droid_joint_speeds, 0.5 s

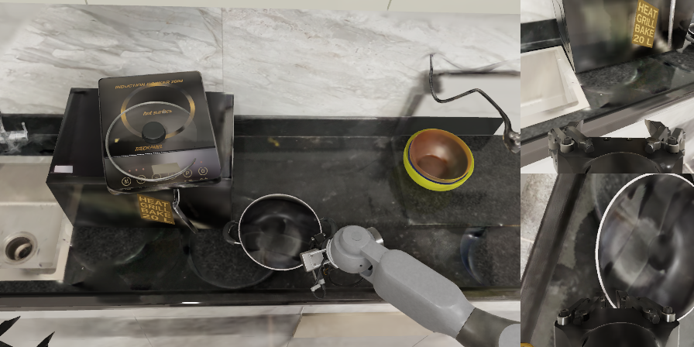R joints -127 -28 92 111 12 -25 -56, 501 -215 46, 35 13 -93, 87 32 37, 15. L joints 136 -50 -110 -123 -55 31 48, 304 437 117, 75 -32 -58, -40 -92 -1, 88. Camera 3 -1 1250, 53 -6 -85, -3 -100 5

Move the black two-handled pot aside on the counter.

[0.07, 0.00, 0.03, 0.00, 0.02, 0.01, -0.09, 1.00, 0.00, 0.00, 0.00, 0.00, 0.00, 0.00, 0.00, 0.00]
